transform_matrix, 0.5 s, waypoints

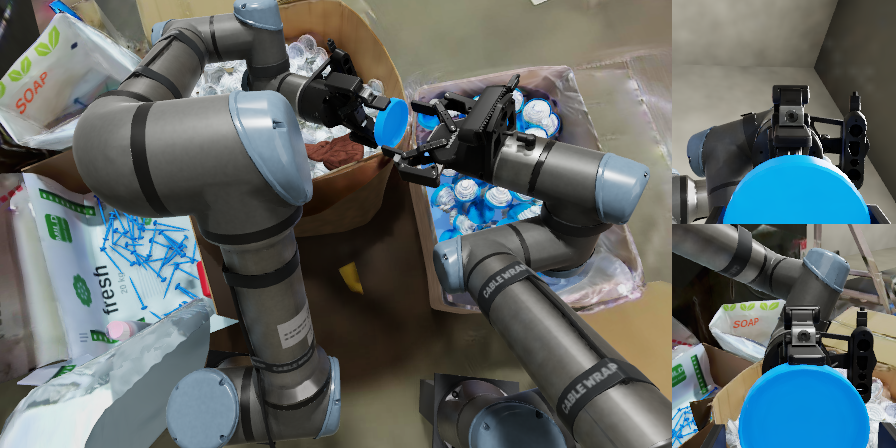R 444 -28 749, 43 83 -35, 89 -46 0, 88. L 452 -20 746, -43 -84 35, 16 31 94, 78. Camera 107 8 1310, 29 8 -95, 10 -99 -5
right matrix: 0.159 0.889 0.430 0.444 0.312 -0.458 0.832 -0.028 0.937 0.002 -0.350 0.749; gripper: 0.088
left matrix: 0.891 0.160 -0.426 0.452 -0.455 0.308 -0.836 -0.020 -0.003 0.938 0.347 0.746; gripper: 0.078

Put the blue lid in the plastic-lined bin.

right matrix: 0.157 0.888 0.432 0.451 0.312 -0.460 0.831 -0.016 0.937 0.004 -0.349 0.745
left matrix: 0.891 0.159 -0.426 0.452 -0.455 0.306 -0.836 -0.020 -0.003 0.938 0.345 0.746; gripper: 0.060
